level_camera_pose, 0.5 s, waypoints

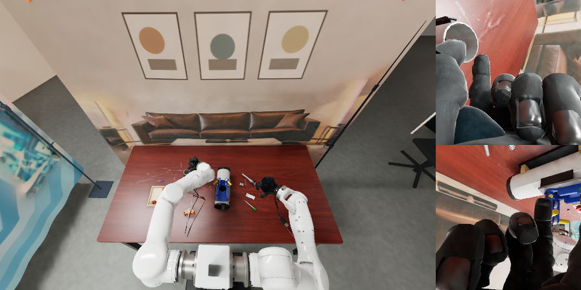R 234 1038 475, -41 90 -13, 31 0 -95, 27, tips -53 -135 167, -26 -168 161, -30 -151 102, -14 -149 95, -3 -130 70. L -234 1148 703, -64 75 -17, -25 0 97, 16, tips -19 142 198, -6 156 185, -1 133 118, 2 131 100, 14 126 83. Camera 1282, -1 77 63, 100 2 0
R558760369459590487531500405027t500500500i500500500m500500500r500500500l500500500 L441787426436575483475500597016t500500500i500500500m500500500r500500500l500500500

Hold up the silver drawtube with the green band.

R558760369459590487531500405030i500501500 L440787426435575484475500597018
